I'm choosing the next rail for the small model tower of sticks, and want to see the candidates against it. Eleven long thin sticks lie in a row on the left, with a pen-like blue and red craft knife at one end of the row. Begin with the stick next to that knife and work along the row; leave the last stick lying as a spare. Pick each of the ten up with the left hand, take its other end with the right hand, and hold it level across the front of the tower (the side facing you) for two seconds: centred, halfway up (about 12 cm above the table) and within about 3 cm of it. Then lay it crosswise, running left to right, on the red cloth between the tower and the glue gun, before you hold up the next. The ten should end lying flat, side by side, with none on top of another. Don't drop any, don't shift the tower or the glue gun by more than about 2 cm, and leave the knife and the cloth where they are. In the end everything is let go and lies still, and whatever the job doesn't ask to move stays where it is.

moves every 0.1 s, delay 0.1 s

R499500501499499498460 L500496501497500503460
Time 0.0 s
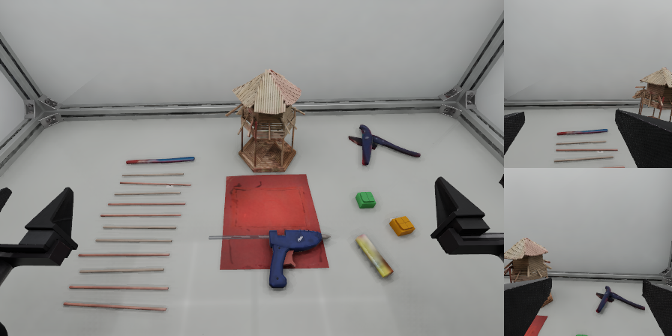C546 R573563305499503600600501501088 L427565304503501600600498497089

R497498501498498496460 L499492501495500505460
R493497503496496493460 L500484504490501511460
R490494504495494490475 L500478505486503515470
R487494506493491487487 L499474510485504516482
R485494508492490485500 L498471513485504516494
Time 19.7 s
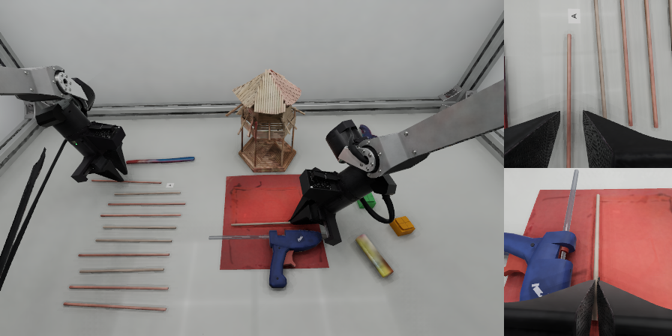C546 R520617321441581500499500600003 L417614353526597498493500400024

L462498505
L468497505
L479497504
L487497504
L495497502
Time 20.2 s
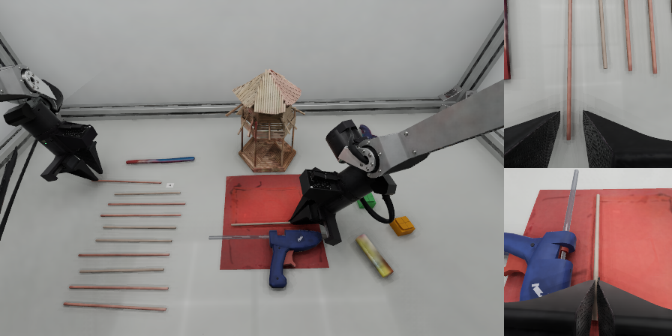C546 R520617321441581500499500600003 L403614354526597498494500400024

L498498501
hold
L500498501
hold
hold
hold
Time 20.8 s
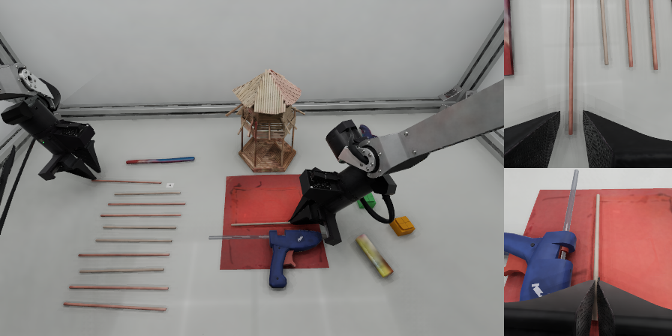C546 R520617321441581500499500600003 L402613354526597499494500400024

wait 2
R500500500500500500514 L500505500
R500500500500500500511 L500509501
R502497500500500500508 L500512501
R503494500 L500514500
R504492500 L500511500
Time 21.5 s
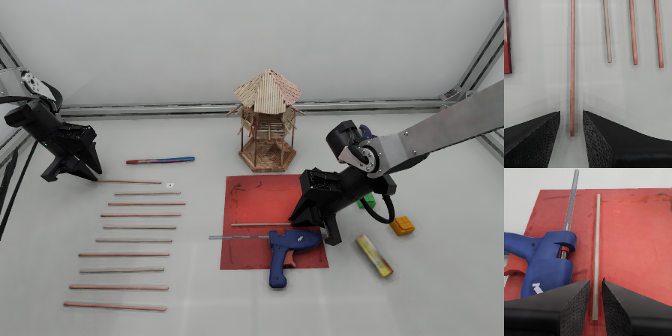C546 R520617320441581499499500600014 L402617355526597499494500400024

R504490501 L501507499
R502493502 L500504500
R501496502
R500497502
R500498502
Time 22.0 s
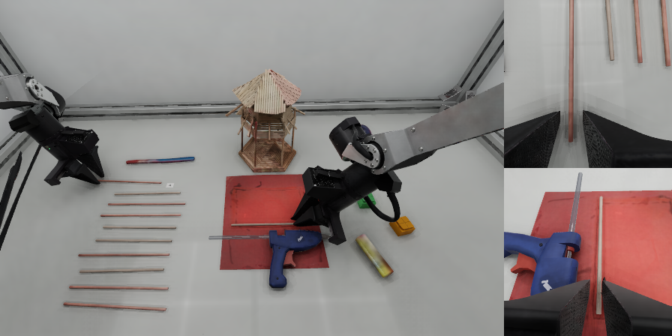C546 R521615320441581499499500600014 L402618355526597499494500400024

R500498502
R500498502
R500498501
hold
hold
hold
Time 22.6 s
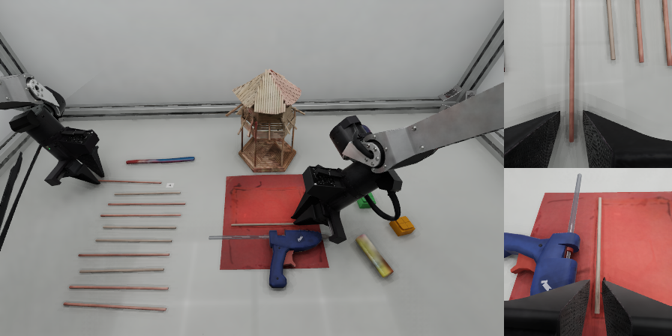C546 R521615320441581499499500600014 L402618355526597499494500400024

hold
R501498500500500500516 L500500500500499500476
R502495500500500500516 L500500500500499500476
R503489500500500500509 L500500500500499500490
R504483501
R507476505504500501500 L502490500
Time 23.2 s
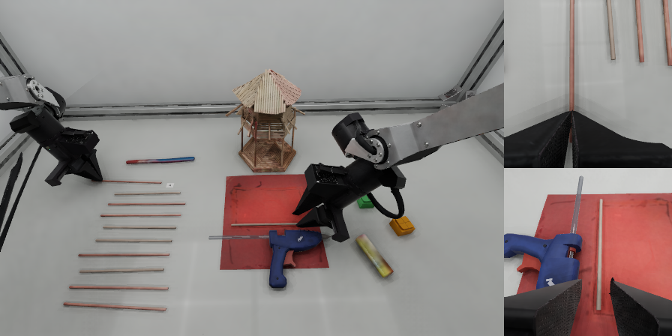C546 R523611320442581498499501600029 L402619355526597499494500400003

R509472508507500501500 L504481499
R510472510512501502500 L520466498
R510474512515501502500 L536455498
R510477513517500502500 L554457496503501500498
R510479514517500502500 L560467493505500499498
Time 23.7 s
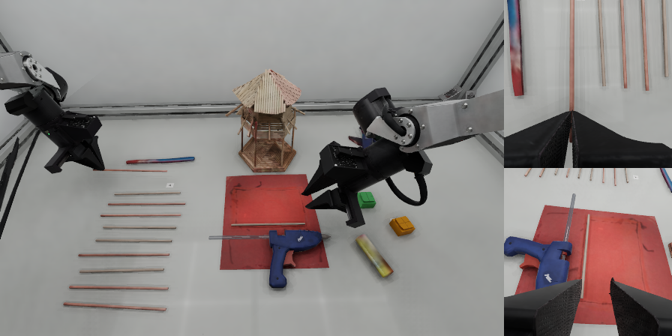C546 R527598326439577516498478598029 L417602354525597502496503400003

R509481515516500502500 L558480492509499499498
R509482516516500501500 L553486492512499499498
R508483518516500501500 L554490491514499499498
R507485519516500502500 L557491491516500499498
R506488520516500502500 L561493491518500500498
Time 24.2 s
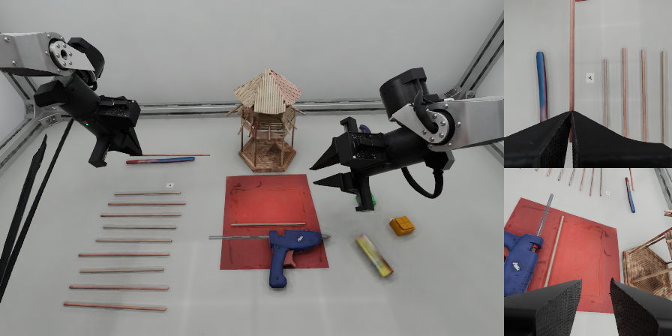C546 R531590335437568536498452587029 L446593353526592528500530404003

R504490520516500502500 L563495492519499500498
R501493523513500501500 L565497493519500500498
R498496526511500501500 L567497494520500500498
R494503526506500501500 L564499498517500500498
R491507525 L562499500514501501498
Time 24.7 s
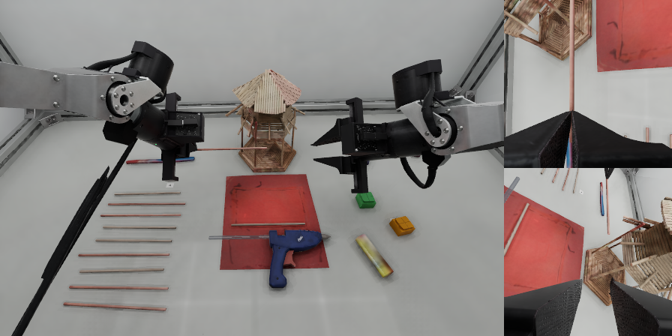C546 R531586346435559549499436577029 L475590351525579556501558418003

R489510520 L551499505509501500498
R488511516 L543501507504501500498
R489511510 L528498510
R490511508 L518495509
R493508505 L509496505
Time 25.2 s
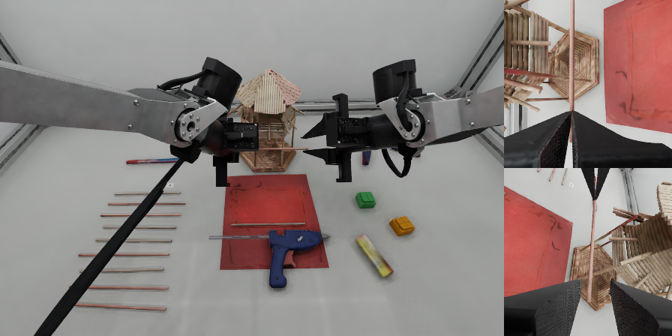C546 R527590353435559549499436577029 L493591354525574562500564423003

R494506503 L503497503
R496503502
R498502501
hold
hold
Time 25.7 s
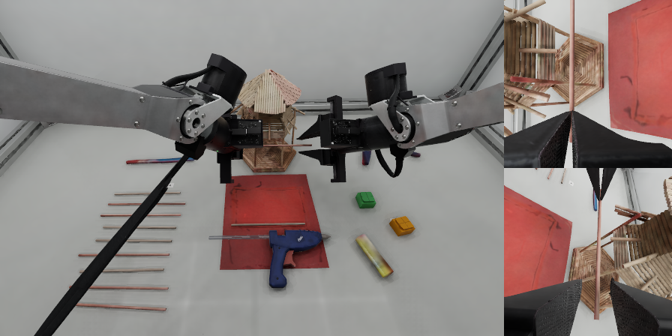C546 R526591354435559549499436577029 L494590355525574563500564424003

hold
hold
hold
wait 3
R499501501500499500471
R499501503500499500471
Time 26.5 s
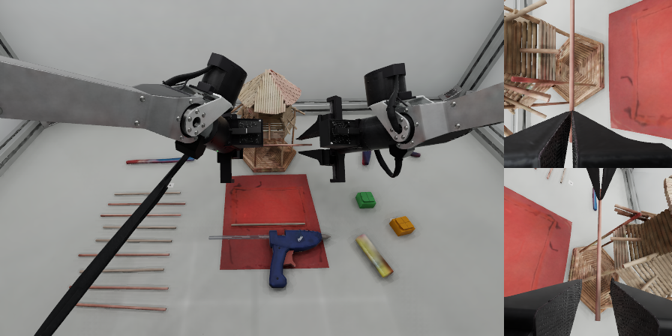C546 R525591354435559549499436577010 L494590354525574562501564423003

R499500507500500500484 L500500504
R500500509 L500499509
R500500511 L501499512
R500500512 L502498512
R500500507 L502498507
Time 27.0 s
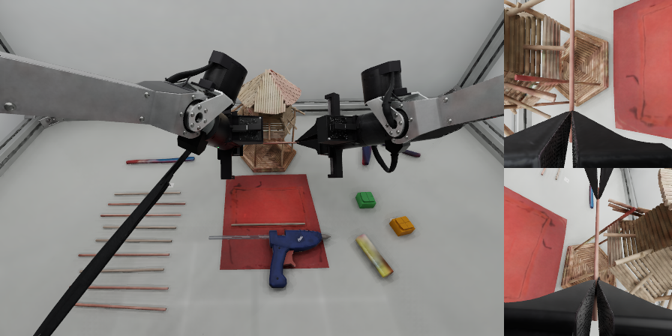C546 R525591358436559549500436577003 L493591358524574562501564423003

R500500503 L501498503
hold
hold
L502499500
L502499500
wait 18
R500499496 L500500496500500500522
R500499492 L500500492500500500522
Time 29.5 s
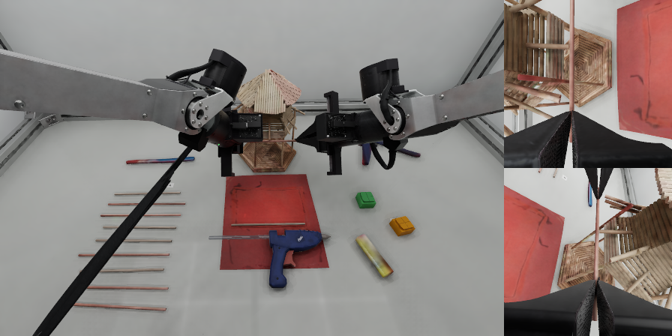C546 R525591359436559549499436577003 L494591359525574562501564423009

R501501488 L491496488500499500515
R500501487 L480496487
R499506477496500499498 L459496484497498501500
R499510468493500499498 L441498481493498501500
R498514462482501498498 L427505482485497501500
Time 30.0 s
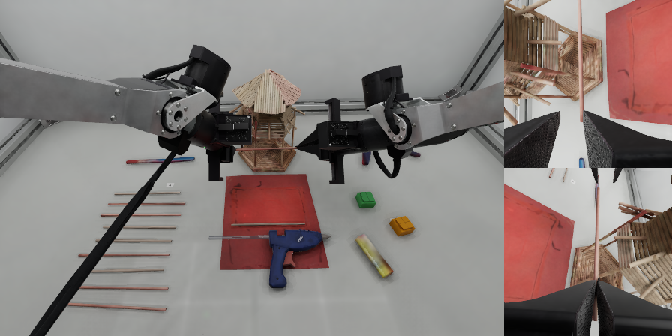C546 R525593351435561546499439579003 L483587351527576559500562421024

R499517460474502497498 L425512483478497501500
R498518464472502496498 L425516488475497501500
R497517468473501497498 L427516491475497501500
R497518473475500497498 L429517496476497501500
R498521475476500497498 L430521497476497501500
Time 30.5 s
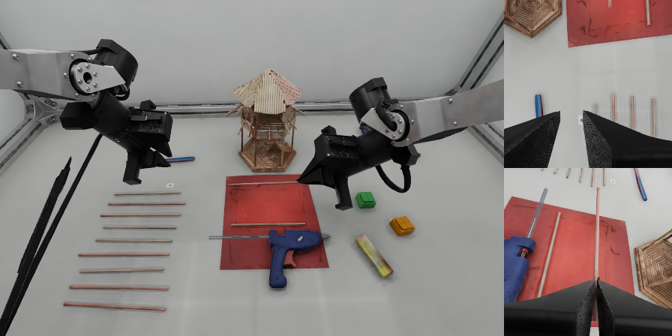C546 R524602333440578515498480598003 L449594344527593523499525403024

R497524479482501498498 L435526499479497501500
R497527480486501498498 L440529501482497500500
R498527484492500499498 L456530502490498500500
R500526487496500499498 L468531502497498501500
R500520492 L483524500
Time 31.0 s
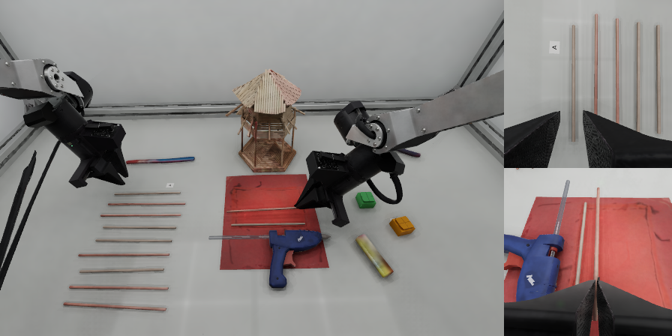C546 R523614325441581500499499600003 L424610344527596501500501400024

R500514495 L490518499
R500507498 L494511497
R501503498 L495506497
R501502498 L495503498
R501501498 L495502499
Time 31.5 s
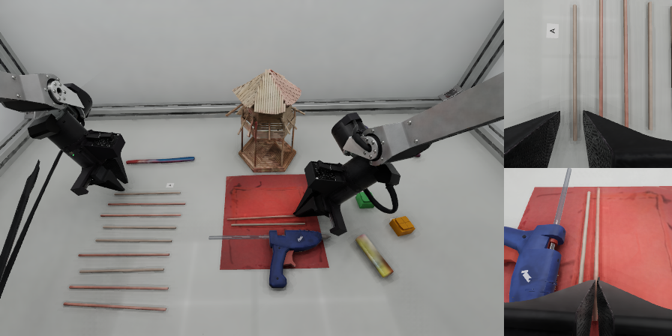C546 R523616325441581499498500600003 L423613344527596501501501400024

R501501498 L495502499
R501501498 L495502499
L495502499
L497501499
L499501499
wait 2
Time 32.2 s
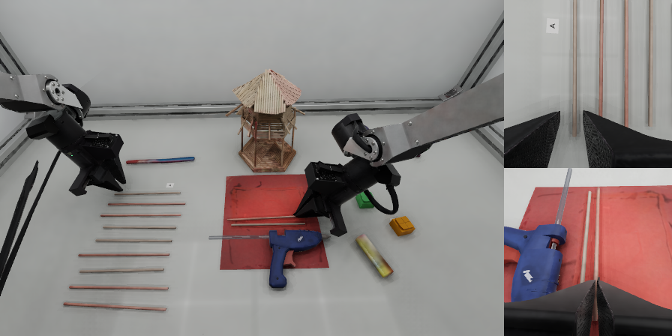C546 R523616324441581499499500600005 L422613344526597501501501400024

hold
R500501500500500500514 L499505499
R500500501500500500512 L499510498
R501497501500500500508 L499513497
R503494501 L499513497
R504491501 L499509498
R504490502 L499506499
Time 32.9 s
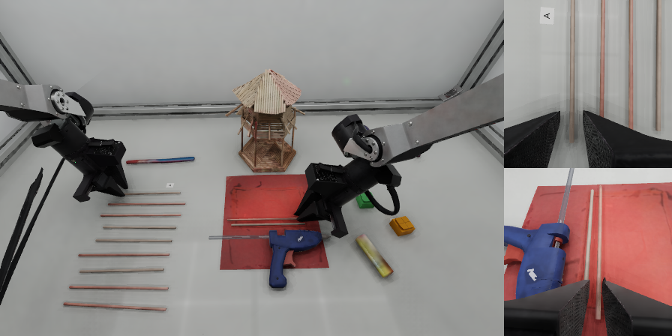C546 R524616323442581498499502600014 L422618343526597501501500400024

R502492503 L499503500
R501495504
R500497503
R500497503
R501497502
R500497503
